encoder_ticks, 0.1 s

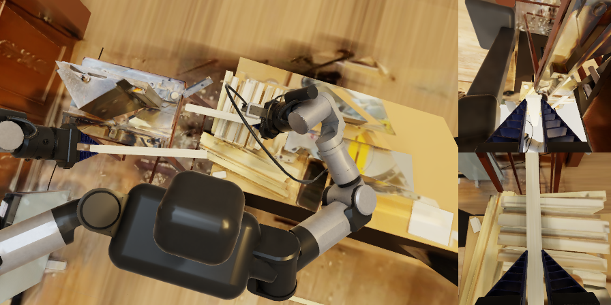R joints -51 -49 31 -101 -87 88 -133, 358 -91 126, -9 52 -85, 100 6 -7, 24. L joints 92 69 82 -128 138 72 2, 135 345 239, 11 -46 -88, 97 23 0, 24. Camera 153 -55 1312, 7 2 -100, 27 -96 0
1468,1485,2401,895,1059,3046,535,24,3090,2827,2976,587,3619,2870,2070,24

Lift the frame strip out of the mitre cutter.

1469,1493,2407,905,1066,3041,529,0,3092,2821,2977,571,3617,2859,2059,0
